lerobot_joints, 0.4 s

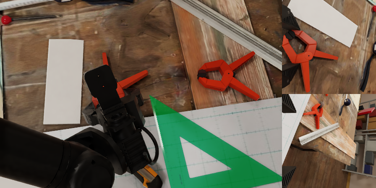R joints 42 -6 -62 -140 -15 39 69, 271 -440 192, 76 33 -55, 38 -92 -2, 108. L joints 95 158 42 -117 129 -48 71, 420 73 18, 53 13 -84, 24 -97 0, 74. Camera 141 50 814, 34 -6 -94, -17 -99 0
{"right_j1.pos": 41.6, "right_j2.pos": -6.5, "right_j3.pos": -61.8, "right_j4.pos": -139.9, "right_j5.pos": -15.0, "right_j6.pos": 39.0, "right_j7.pos": 69.1, "right_grip.pos": 100, "left_j1.pos": 95.0, "left_j2.pos": 157.6, "left_j3.pos": 42.5, "left_j4.pos": -117.4, "left_j5.pos": 128.5, "left_j6.pos": -47.8, "left_j7.pos": 70.6, "left_grip.pos": 68}

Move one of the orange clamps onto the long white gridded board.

{"right_j1.pos": 41.6, "right_j2.pos": -6.5, "right_j3.pos": -61.8, "right_j4.pos": -139.9, "right_j5.pos": -15.0, "right_j6.pos": 39.0, "right_j7.pos": 69.1, "right_grip.pos": 100, "left_j1.pos": 89.1, "left_j2.pos": 156.9, "left_j3.pos": 42.5, "left_j4.pos": -123.2, "left_j5.pos": 130.7, "left_j6.pos": -48.5, "left_j7.pos": 72.5, "left_grip.pos": 53}
